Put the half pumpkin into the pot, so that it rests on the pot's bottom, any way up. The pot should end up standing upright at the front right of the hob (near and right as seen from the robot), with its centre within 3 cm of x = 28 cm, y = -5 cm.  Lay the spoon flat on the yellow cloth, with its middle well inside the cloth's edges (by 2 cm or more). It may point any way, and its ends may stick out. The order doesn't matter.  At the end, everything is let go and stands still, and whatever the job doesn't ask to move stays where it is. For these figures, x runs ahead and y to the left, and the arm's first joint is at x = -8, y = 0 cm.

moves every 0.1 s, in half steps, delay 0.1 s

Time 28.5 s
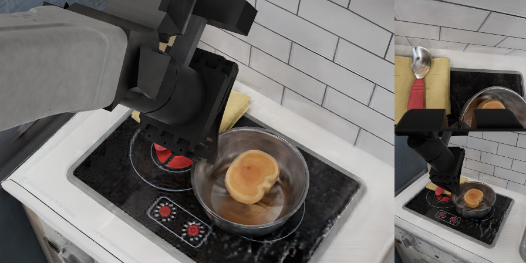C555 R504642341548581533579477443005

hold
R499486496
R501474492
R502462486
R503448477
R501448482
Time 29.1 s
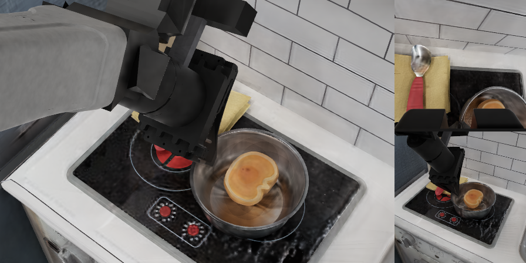C555 R503641340547582532579477443005

R503456491
R506468497
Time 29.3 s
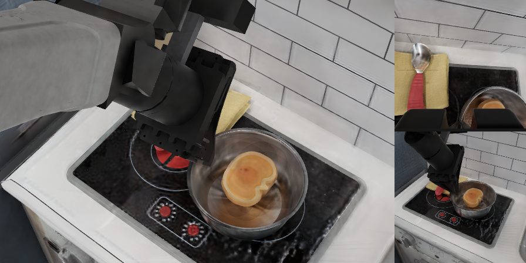C555 R503639339547582533579477443005

R506476497
R506476499
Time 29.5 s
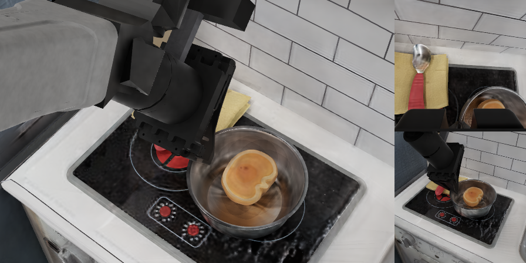C555 R502639338547582532579477443005

R506476499
R507476503
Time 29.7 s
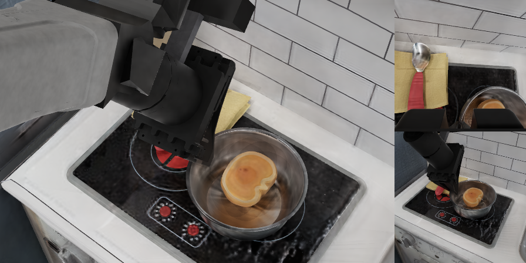C555 R502639338547582532579477443005

R507478505
R505482507
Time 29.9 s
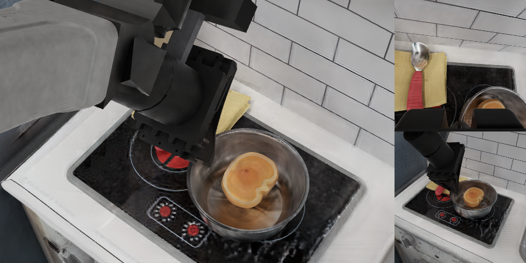C555 R503637337547582532579477443005

R503490508
R503494508
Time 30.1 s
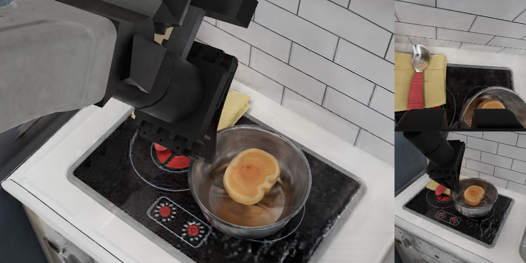C555 R503636338547582533579477443005

R501498504
hold
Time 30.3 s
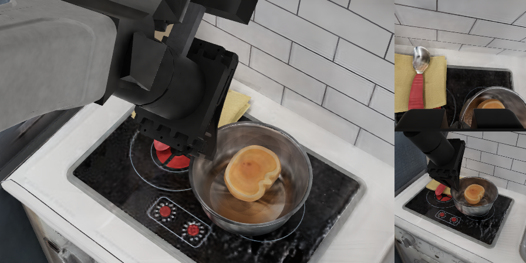C555 R503636338547581534579477443005

hold
hold
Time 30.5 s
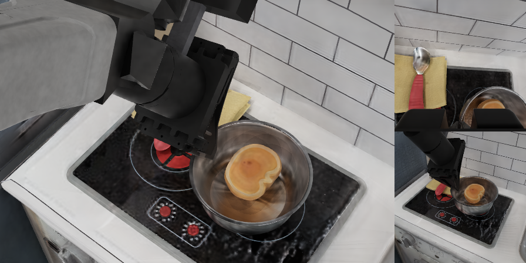C555 R503635338547581534579477444005

R503506479
R504510461
R505512449
R503518449
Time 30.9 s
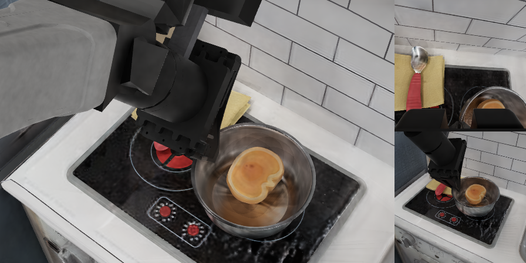C555 R504635334548581534579477443005

R499518468
R497526482
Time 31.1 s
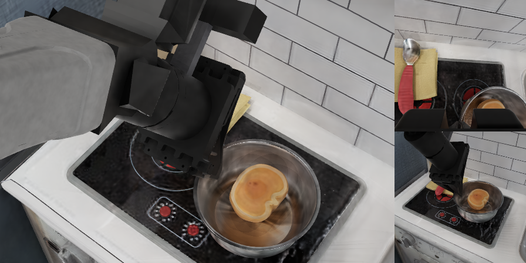C555 R504636331548582533579477443005

R496528488
R498530488
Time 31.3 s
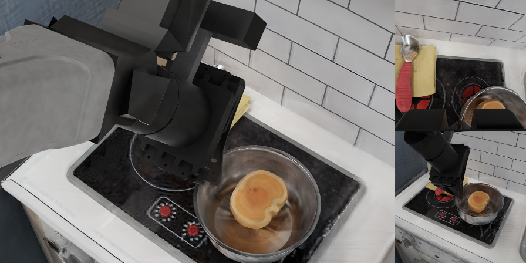C555 R504637331547582533579477443005

R500530486
R500528488
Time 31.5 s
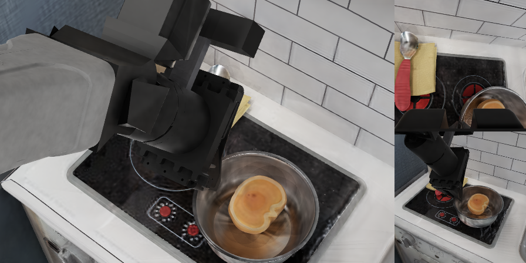C555 R504638330547582533579477443005

R501528490
R499526490
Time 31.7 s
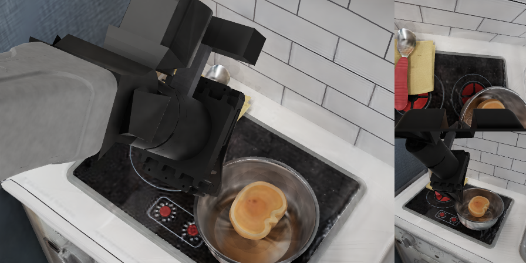C555 R504639329547582533579477443005

R499520492
R499518494
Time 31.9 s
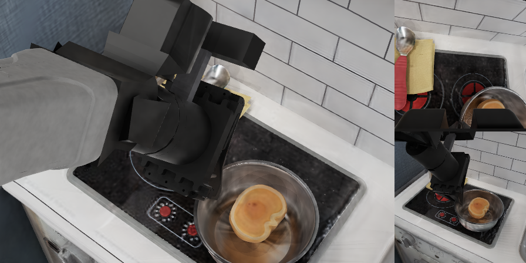C555 R504640329547582533579477443005

R499514494
R499514494
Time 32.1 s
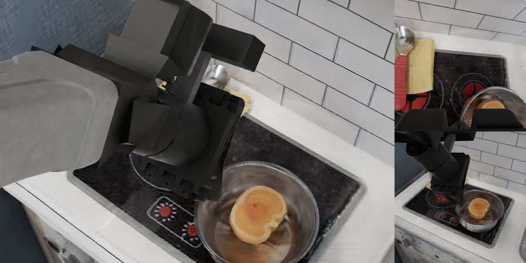C555 R505640329547581534579477443005

R497516492
R497516492
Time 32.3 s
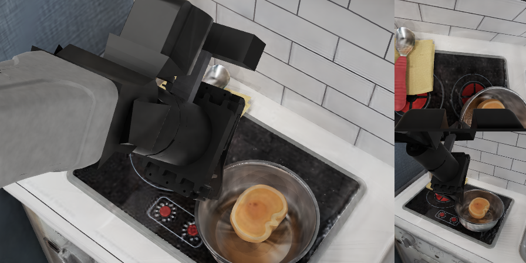C555 R505640329548581534579477443005

R497514492
R497508496
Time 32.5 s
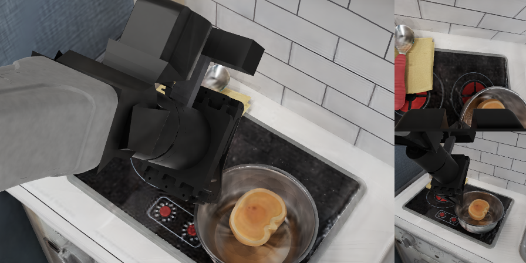C555 R504642328547582533579477443005

hold
hold
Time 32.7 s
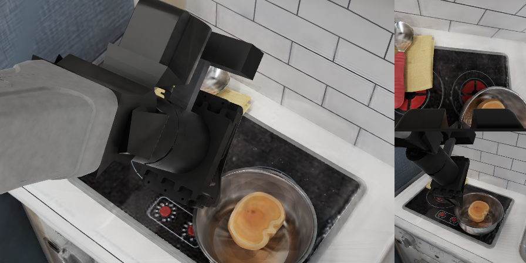C555 R504642328547581534579477443005

hold
hold
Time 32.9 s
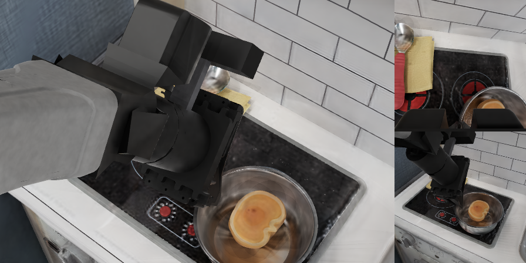C555 R504642328548581534579477443005

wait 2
R500502498498500500526
R500502498498500500526
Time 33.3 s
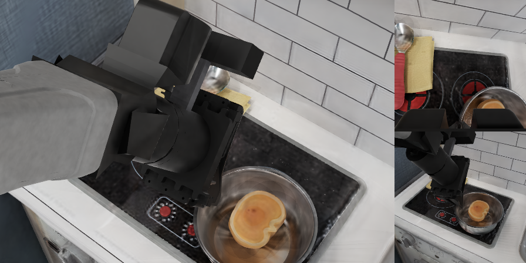C555 R504642328548581534579477443007

R500502498498500500522
hold
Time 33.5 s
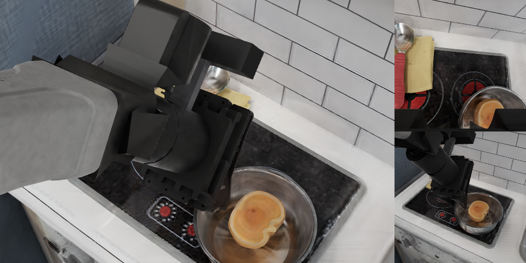C555 R504642328548581534579477443031

hold
hold
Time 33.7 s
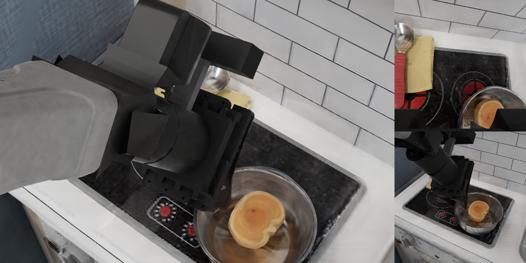C555 R504642328548581534579477443030

hold
R493474495
R486446490
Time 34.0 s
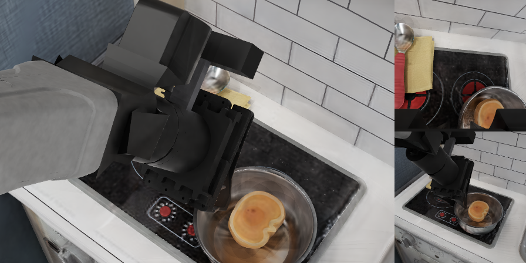C555 R504642328547581534579477443030

R481418483
R483396482
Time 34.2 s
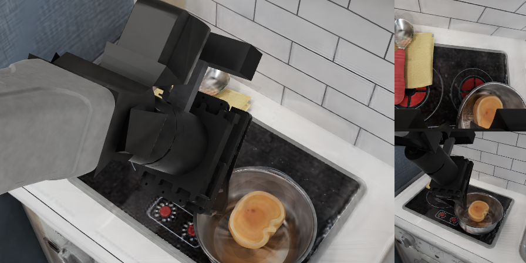C555 R503638326547582532579477444030

R480390473
R471398458
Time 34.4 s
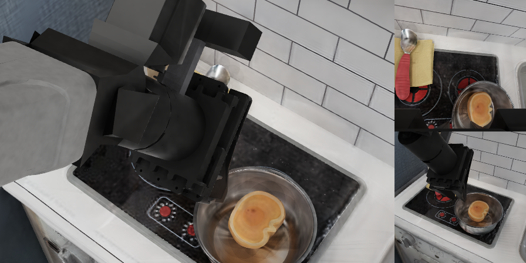C555 R503629326549580535579477443030

R472438462494502503500
R477470471493502505500
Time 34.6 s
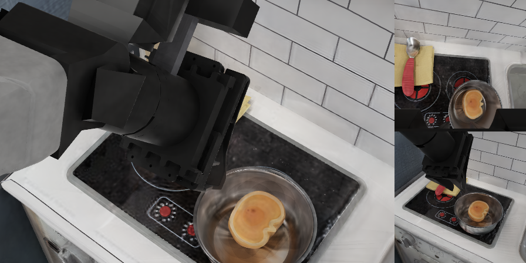C555 R502621323549579536579477443030

R485494484493502505500
R488502490495502505500
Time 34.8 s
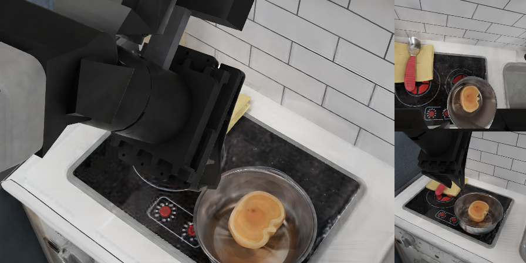C555 R501621321548581534579477443030

R491498497
R494496501
